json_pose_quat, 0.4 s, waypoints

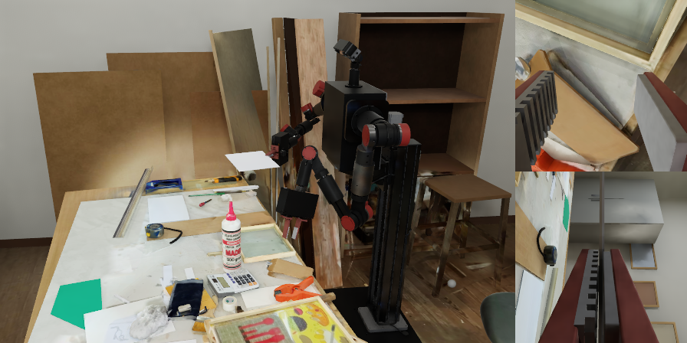R 312 -159 212, 59 81 0, 0 1 100, 2. L 301 343 83, 26 28 -93, -86 -38 -35, 35. Camera 570 1776 849, -10 -93 -34, -99 11 0
{"right": {"position": [0.312, -0.159, 0.212], "rotation": [0.220, 0.217, 0.674, 0.671], "gripper": 0.002}, "left": {"position": [0.301, 0.343, 0.083], "rotation": [0.189, -0.829, 0.525, -0.035], "gripper": 0.035}}

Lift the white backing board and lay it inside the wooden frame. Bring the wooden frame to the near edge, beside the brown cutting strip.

{"right": {"gripper": 0.000}, "left": {"position": [0.301, 0.368, 0.091], "rotation": [0.214, -0.838, 0.500, -0.044]}}
